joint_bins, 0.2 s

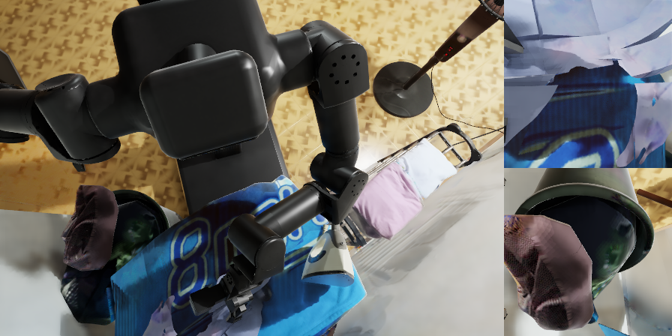R joints 47 -53 58 -62 6 -1 -76, -110 -496 -151, 80 -18 -58, 56 -13 82, 103. L joints -38 10 -66 -105 -7 73 -27, 445 -113 40, 43 -44 -79, -90 -24 -36, 58. Camera 270 11 938, -20 6 -98, 27 96 0

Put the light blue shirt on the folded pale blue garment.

128 128 128 128 128 128 128 247 128 127 129 128 127 128 128 35
